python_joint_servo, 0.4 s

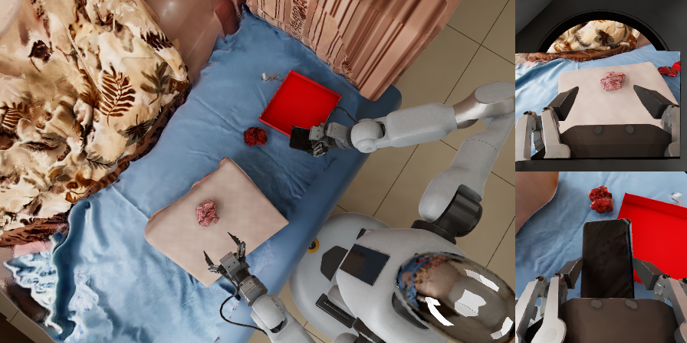R joints -66 11 -4 119 74 -30 21, 389 -303 109, 50 14 -85, 35 -94 5, 82. L joints 87 -64 -28 -128 -16 30 2, 452 190 216, 87 -25 -41, -30 -95 -6, 98. Camera 345 104 1517, 10 -14 -99, -83 -56 0
right.servo_j([-1.147, 0.196, -0.073, 2.083, 1.296, -0.519, 0.366])
right.gripper.move(0.082)
left.servo_j([1.527, -1.120, -0.481, -2.225, -0.279, 0.522, 0.034])
left.gripper.move(0.098)

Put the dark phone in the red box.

right.servo_j([-1.063, 0.177, -0.111, 1.988, 1.360, -0.507, 0.347])
right.gripper.move(0.041)
left.servo_j([1.424, -1.028, -0.432, -2.201, -0.351, 0.624, 0.031])
